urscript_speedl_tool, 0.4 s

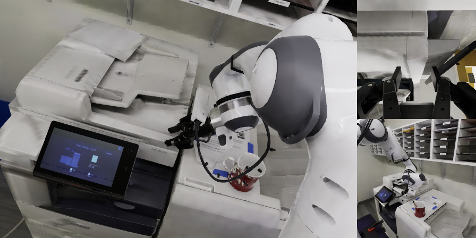R 118 679 594, -71 69 11, -17 -2 -99, 54. Camera 727, 15 70 70, 98 -21 0

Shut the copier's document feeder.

speedl(in_tool([-0.096, 0.108, -0.112, 0.00, 0.16, -0.02]), a=5)
rq_move(95)
